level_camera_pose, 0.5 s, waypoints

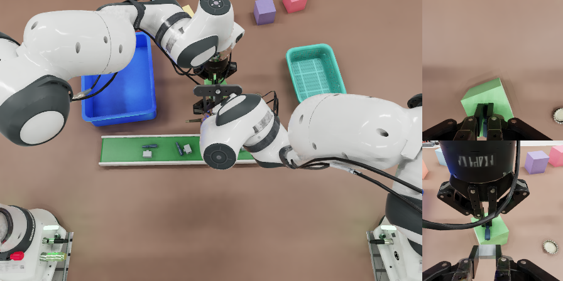R 2 935 467, -2 69 73, 100 1 2, 23. L -4 968 550, -1 100 1, 100 1 5, 8. Camera 1038, -2 94 34, 100 2 0
R500734367498569573600501502023 L499742387499600501600501505008

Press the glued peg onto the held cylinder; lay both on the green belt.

R500732368497567574600500503000 L499743390499600505600501504000
